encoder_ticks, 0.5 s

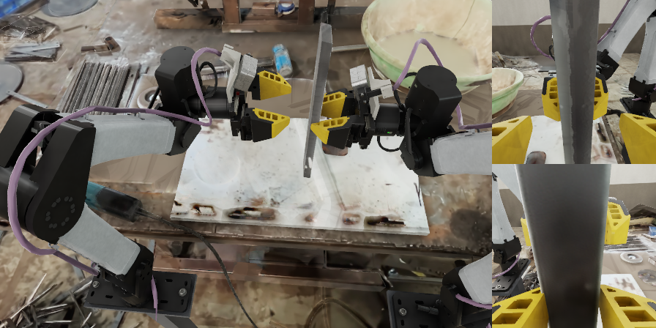R joints 18 89 36 55 -72 2, 268 -35 237, -1 100 1, 100 1 0, 37. L joints -20 85 41 46 70 -2, 269 26 267, -1 -100 1, -100 1 0, 71. Camera -163 18 703, 57 11 -82, 10 -99 -7
2257,3058,2457,2670,1228,2070,37,1819,3011,2512,2566,2848,2031,71

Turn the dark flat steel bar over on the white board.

2259,3056,2456,2667,1235,2071,0,1752,3036,2542,2550,2777,2037,72
